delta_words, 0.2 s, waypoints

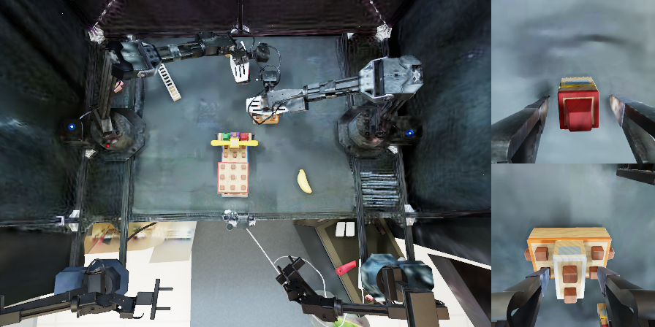R 79 976 387, -3 97 25, -100 -3 -2, 54. L 3 1004 544, 25 97 3, 12 0 -99, 54. Camera 1035, 1 98 19, 100 -1 0

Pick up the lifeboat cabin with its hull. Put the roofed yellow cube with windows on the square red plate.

R up 1 away 2 tipaway 0 close 4 L right 6 up 4 near 2 cw 1 tipright 1 close 4
